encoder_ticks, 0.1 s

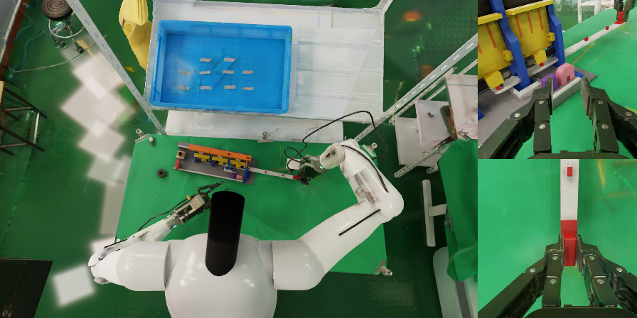R joints 107 -34 -87 78 -87 -74 31, 354 -333 63, 2 15 -99, 98 -20 -1, 12. L joints -28 49 60 -57 -13 59 86, 309 15 76, 58 -80 -15, -81 -57 -10, 31. Camera 40 -42 1347, 30 -1 -95, -1 -100 1
3268,1666,1056,2935,1055,1205,2404,12,1729,2608,2733,1400,1906,2715,3026,31

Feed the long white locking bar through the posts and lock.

3270,1658,1055,2946,1050,1205,2421,0,1729,2608,2733,1400,1906,2715,3026,31
